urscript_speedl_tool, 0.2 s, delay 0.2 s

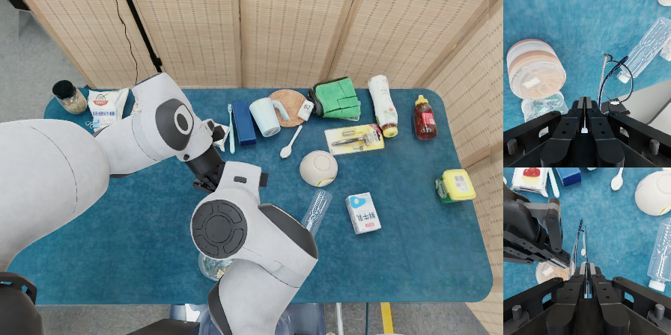R -17 648 168, 6 94 34, 98 0 -20, 3. L -56 695 199, 43 76 -49, 89 -44 11, 1. Camera 844, 0 93 37, 100 0 0

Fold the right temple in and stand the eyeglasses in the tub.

speedl(in_tool([0.000, 0.000, 0.000, 0.00, 0.00, 0.00]), a=5) # right
rq_move(254) # right
speedl(in_tool([0.001, 0.002, -0.001, 0.00, 0.00, 0.00]), a=5) # left
rq_move(254) # left
